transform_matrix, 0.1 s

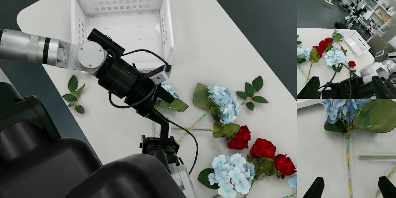R 253 105 78, 26 54 -80, 79 -59 -14, 86. L 292 136 333, 38 -86 -33, -61 -51 60, 86. Camera 143 4 1174, 15 21 -97, 81 -58 0
right matrix: 0.550 0.793 0.263 0.253 0.594 -0.593 0.544 0.105 0.587 -0.143 -0.797 0.078; gripper: 0.086
left matrix: 0.690 -0.614 0.384 0.292 0.028 -0.507 -0.862 0.136 0.723 0.605 -0.333 0.333; gripper: 0.086

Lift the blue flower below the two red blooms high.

right matrix: 0.493 0.820 0.292 0.249 0.617 -0.566 0.547 0.119 0.614 -0.090 -0.784 0.074
